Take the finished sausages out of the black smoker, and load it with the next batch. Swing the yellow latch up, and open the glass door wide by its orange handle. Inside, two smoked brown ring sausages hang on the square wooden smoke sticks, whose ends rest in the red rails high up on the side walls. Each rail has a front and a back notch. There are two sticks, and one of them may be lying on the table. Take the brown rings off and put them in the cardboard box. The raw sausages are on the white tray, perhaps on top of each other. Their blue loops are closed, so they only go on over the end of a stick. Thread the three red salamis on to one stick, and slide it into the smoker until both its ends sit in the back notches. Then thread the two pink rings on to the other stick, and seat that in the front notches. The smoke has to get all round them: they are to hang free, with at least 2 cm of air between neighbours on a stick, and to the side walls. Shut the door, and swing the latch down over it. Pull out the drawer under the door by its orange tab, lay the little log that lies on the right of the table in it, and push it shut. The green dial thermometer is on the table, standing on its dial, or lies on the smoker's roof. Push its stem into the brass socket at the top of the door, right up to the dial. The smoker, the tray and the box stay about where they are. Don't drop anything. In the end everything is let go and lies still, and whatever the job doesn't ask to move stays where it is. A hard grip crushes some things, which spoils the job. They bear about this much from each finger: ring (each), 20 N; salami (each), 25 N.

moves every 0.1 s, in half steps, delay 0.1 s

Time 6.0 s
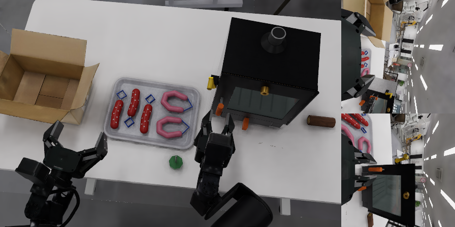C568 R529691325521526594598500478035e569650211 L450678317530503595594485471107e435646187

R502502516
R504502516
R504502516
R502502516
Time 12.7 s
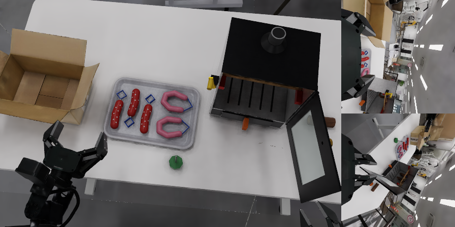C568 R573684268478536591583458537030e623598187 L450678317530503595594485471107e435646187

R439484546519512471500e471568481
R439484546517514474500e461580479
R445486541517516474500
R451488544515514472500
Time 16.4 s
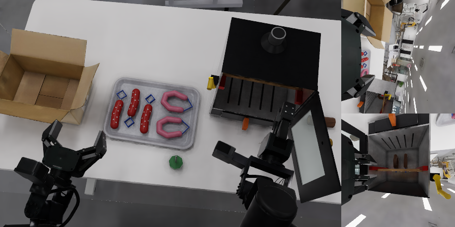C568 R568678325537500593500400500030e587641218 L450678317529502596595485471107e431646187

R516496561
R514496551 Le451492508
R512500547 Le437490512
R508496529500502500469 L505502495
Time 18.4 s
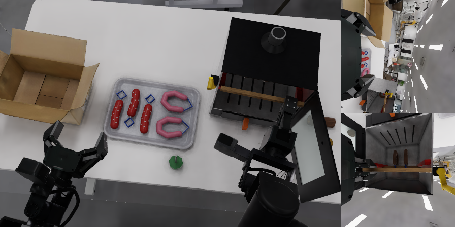C568 R568674325538501593500400501010e589641218 L451678316532502595594485468107e413643192

R474488455488490500490e527490476 L532490478506518499500
R473480477482484500490e536474500 L535490475506522499500
R470476484472480499490 L548486468510530499500
R467460490471476498490 L552484465510532499494
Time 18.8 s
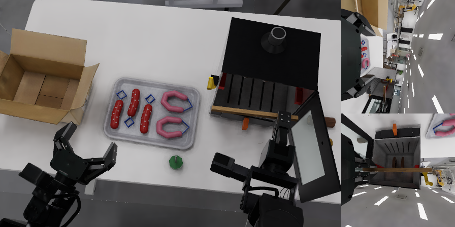C568 R562672316529515594499401516010e596636216 L460675311549496587586487451107e411642193

R465458492471474496490 L554482467510534497494
R467456492473476495490 L554480467510534497487
R467454494473476497490e539432541 L552482467510532499490
R465456494471476498490e536434530 L552482467512532499490
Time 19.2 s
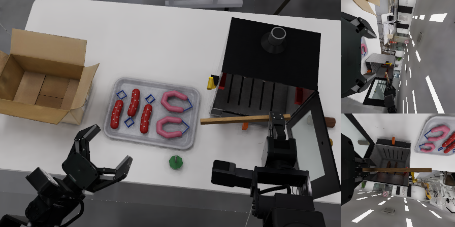C568 R556667314516535592494407536010e605624226 L471671304568489573572490432099e408642196

R468460490471476496490 L553482469512532497495
R469458492473476497490 L551482471510532497500
R475462495477480497490 L543484474508528499500
R484470498486488498490 L528488482506518499500
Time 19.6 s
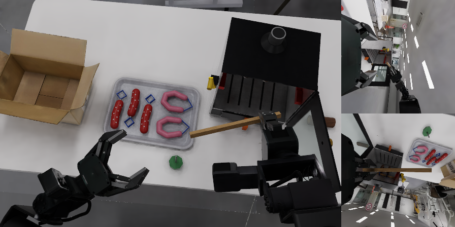C568 R548659311500557582483419556010e612610232 L485667296585482550550496414090e407643202

R486478500490490499490e510484497 L522490485504512498500
R488484498490490499490e509492491 L520492485502508498500
R494486497492494499490 L519494488502506500500
R492490497494496501490 L515494490502506500500
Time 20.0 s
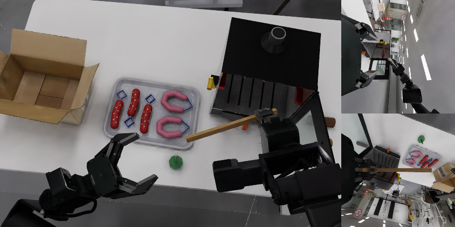C568 R545656310495565576478425562010e615605232 L490665292589480541542498409090e407644205

R492490499494496501490 L511494493
R494490499494496501490 L509494493500504500500
R496490499496496500490 L509496493
R496492499496496499490 L507496493500504498500
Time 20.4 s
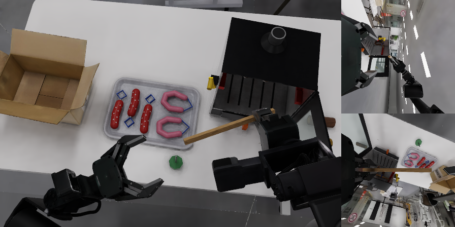C568 R544655310492568573476428565010e615603233 L493664291590480538538499408090e408644206

R494492499496496499490 L509496493
R494492501 L504498498500500500500
R498496500
L496502500
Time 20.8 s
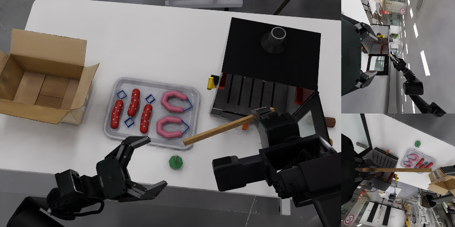C568 R543653309491570571474429566010e615602233 L495663290591479535536500407090e408644206

L496502500
L496502500
L496500500
hold
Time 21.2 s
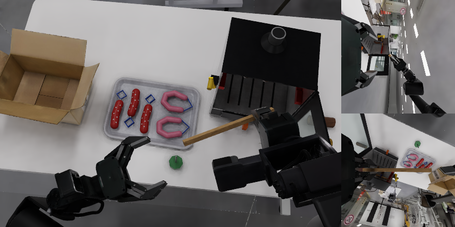C568 R543653309491570571474429566010e615602233 L495663290591480536536500407090e407644206

hold
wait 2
R511526495486510500490
R521554491471518498490
R524562495469522498490
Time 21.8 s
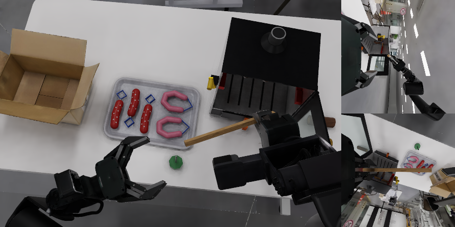C568 R545657308495575566477435572010e614602234 L495663290591480536536500407090e407644206

R526560497471522498490
R526562495469522498490
R526562495469524498490
R526562495469524498490e474530515
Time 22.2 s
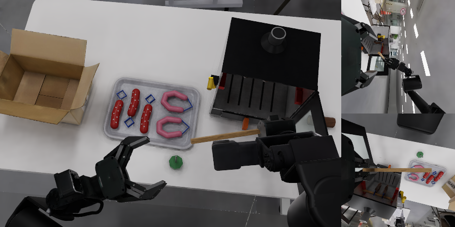C568 R550671306505588547490454588010e610606239 L495663290591480536536500407090e407644206

R525562493469522498490e473530513
R525566493469522498490
R525564493469522496490
R525562493469522496490
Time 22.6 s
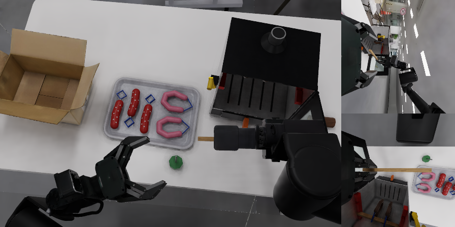C568 R556684304513596523504476597010e605611243 L495663290591480536536500407090e407644206

R525562493469524498490
R520566498476518499490
R514570498484512498490
R511572495486512498490
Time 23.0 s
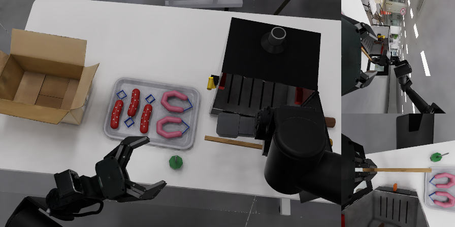C568 R560695303516599504517494598010e599614246 L495663290591480536536500407090e407644206

R505572495490506499490
R502572498
R500574496e468544486
R499550494e474532489
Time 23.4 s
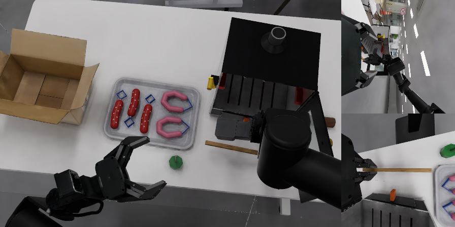C568 R562712303517599497520499598010e592621246 L495663290591480536536500407090e407644206

R497544492
R498546500
R500532498498502500520
R500510496498502500520
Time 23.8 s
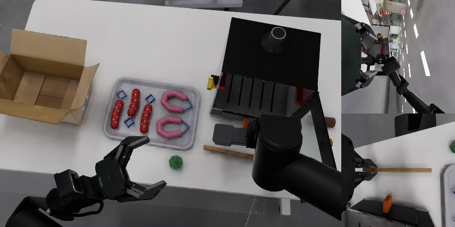C568 R561721302517599496521500598011e588626244 L495663290591480536536500407090e407644206

R500500502500500500516
hold
hold
hold
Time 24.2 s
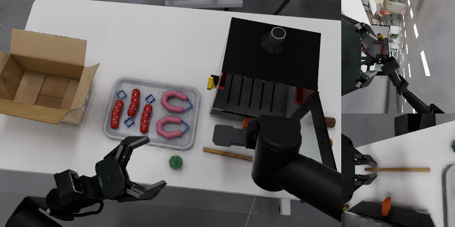C568 R561721302516599496521501598028e588626244 L495663290591480536536500407090e407644206

hold
R500458502506500497500
R500414504510500497500
R501424512524500495500
R504456516535500494500
R500476502533498494500
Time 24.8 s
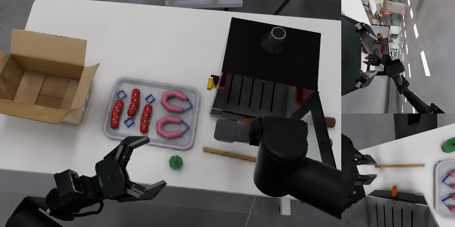C568 R562709305520598509522486597028e593624243 L495663290591480536536500407090e407644206

R502476502533500494500
R502476504533500494500
R500476502533500494500
R502476502533500492500e498534452
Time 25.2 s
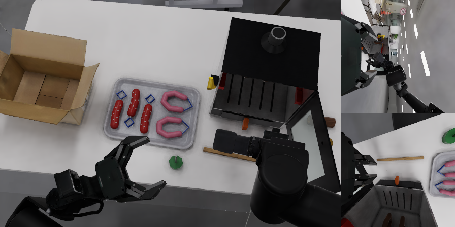C568 R563703307525590535520460590028e596627236 L495663290591480536536500407090e407644206

R502478500533500494500e493538446
R501486494532502494500
R502480500533502494500
R500478502533500494500
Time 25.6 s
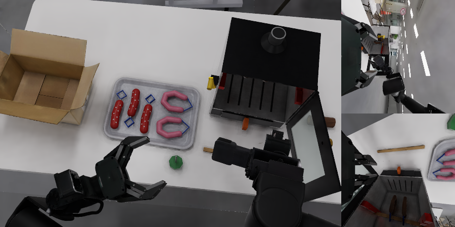C568 R564696309531576558516436575028e595633227 L495663290591480536536500407090e407644206

R500478500532500494500
R500478502533500494500e475538433
R500478502533500494500e469540427
R507490493530504494500
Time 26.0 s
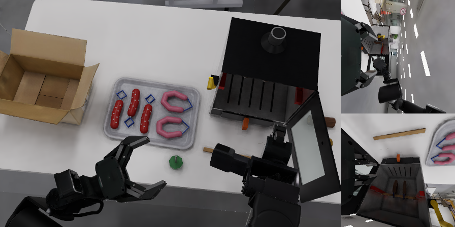C568 R564689312533557575511419557028e592638218 L495663290591480536536500407090e407644206

R506484499532502494500
R502480504533500494500
R504482501533502494500e463522446
R506480501533502494500e460522451
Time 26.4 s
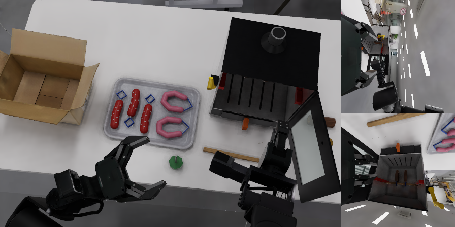C568 R564683314536531588506405531028e586644206 L495663290591480536536500407090e407644206

R508484499532502494500
R508482503531502492500
R507480505533502492500
R504492501518502498500
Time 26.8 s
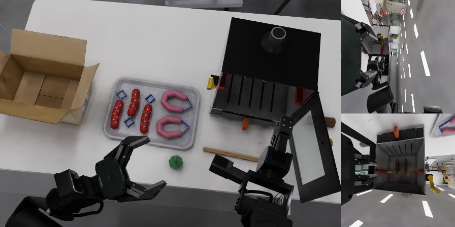C568 R565678315537504593500400505028e580647199 L495663290591480536536500407090e407644206

R506504497
hold
hold
hold
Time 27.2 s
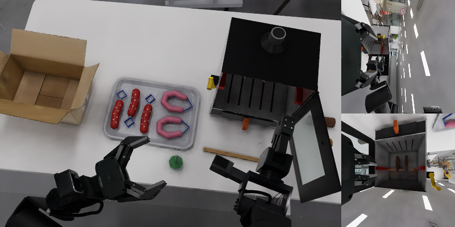C568 R566677315538500592500400500028e578648199 L495663290591480536536500407090e407644206

R506500530
R513500559
R519494574
R512494547
R512496547
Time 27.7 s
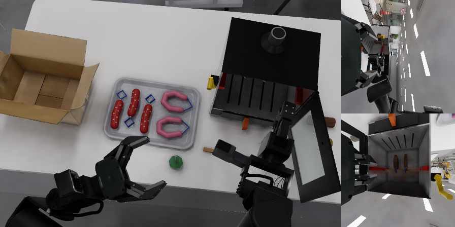C568 R568678325538501592500400500028e577648206 L495663290591480536536500407090e407644206

R514502561
R519494574
R512494549
R512494547
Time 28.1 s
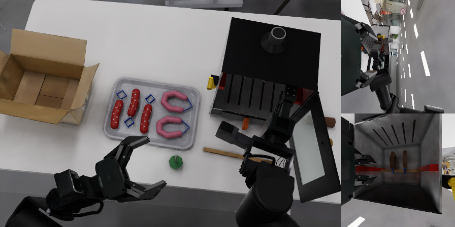C568 R570678336538501592500400500028e575647215 L495663290591480536536500407090e407644206

R514500561
R517494574
R517492568
R516492563
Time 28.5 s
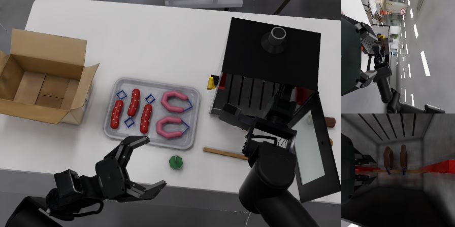C568 R573679348538501593501400501028e572646223 L495663290591479536536500407090e407644206

R511494537502502498471
R504494514502502498471
R500500502500500500483
R500500500500500500490
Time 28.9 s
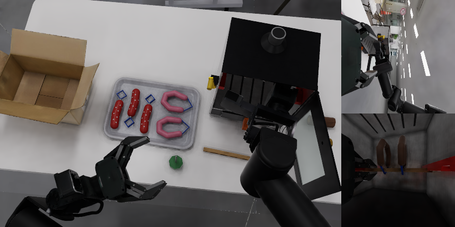C568 R574678354539500592500400500010e570644229 L495663290591479536536500407090e407644206

R500500500500500500490
R500500500500500500490
R500490500
R500478500
R500478500
R500488498
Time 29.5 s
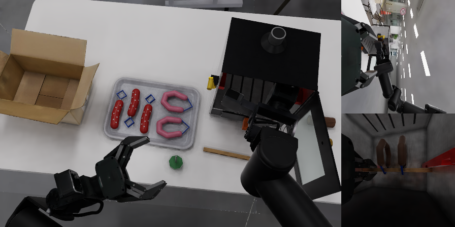C568 R574676354539501592500400500010e571644229 L495663290591479536536500407090e407644206

R496496482
R492496469e522502479
R488500449e526506465
R484496435
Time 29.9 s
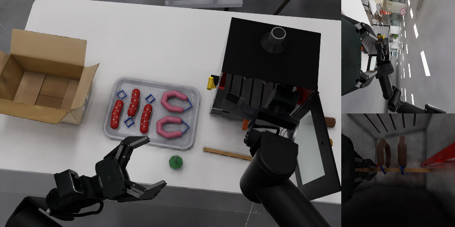C568 R574675350539500592500400500010e574644226 L495663290591479536536500407090e407644206

R484502437
R484504435
R483500432
R484504437
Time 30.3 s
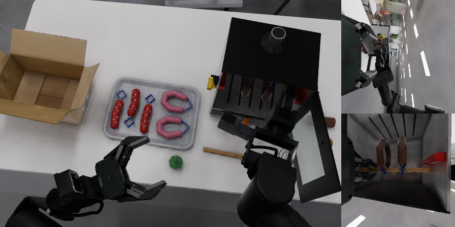C568 R571674339539500592500400500010e577646217 L495663290591479536536500407090e407644206

R484502437
R483496432498498500490
R482500436
R475490449488490498490
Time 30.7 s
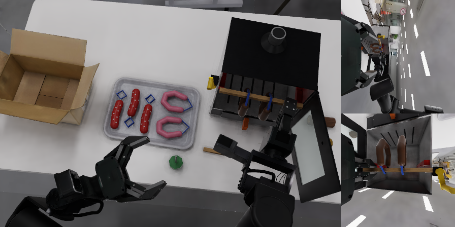C568 R568674325538501592500400501010e580647208 L495663290591479536536500407090e407644206

R466476456475482497490
R464464472473478497490
R464460486475478497490e560464511
R467458492475478497490e554464515
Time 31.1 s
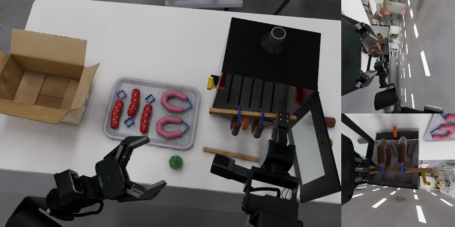C568 R562672316529516594499402518010e590642204 L495663290591479536536500407090e407644206

R467462490473476497490
R469458492473476497490
R469456494475478497490
R469456494475478497490
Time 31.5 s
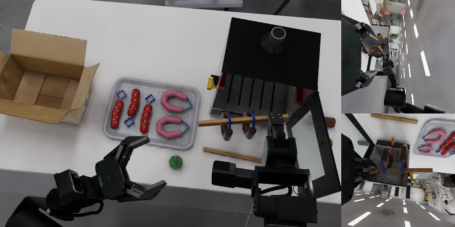C568 R554666313512540591492409541010e602633209 L495663290591479536536500407090e407644206

R469456494473478497490
R471456496475478497490
R471454496475478497490
R473454495475478497490
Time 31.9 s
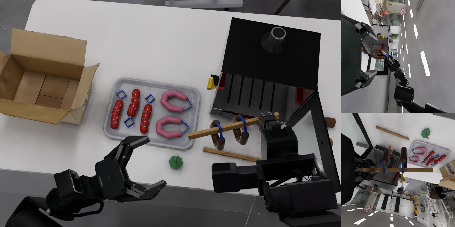C568 R547660310499560580482421559010e608625214 L495663290591479536536500407090e407644206

R471450498478480499490e513474527
R486466502490490499490e504488516
R495480509
R498494502
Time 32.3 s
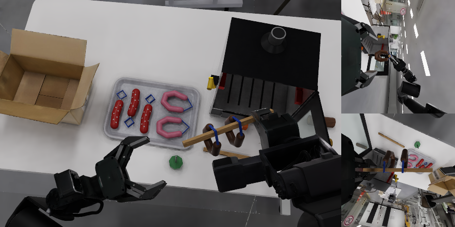C568 R543654309491570571475430567010e611620219 L495663290591479536536500407090e407644207

R498496502
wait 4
L528502511
L555502521
L555500521
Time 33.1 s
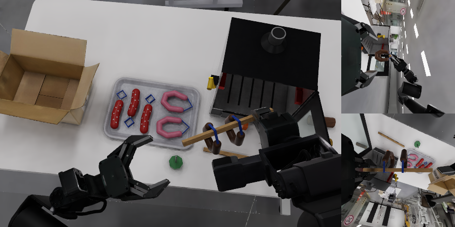C568 R543653309491570571475429566010e611620219 L498663291591480536537500407090e409645208

L555500523
L562502527
L555498521
L555498523
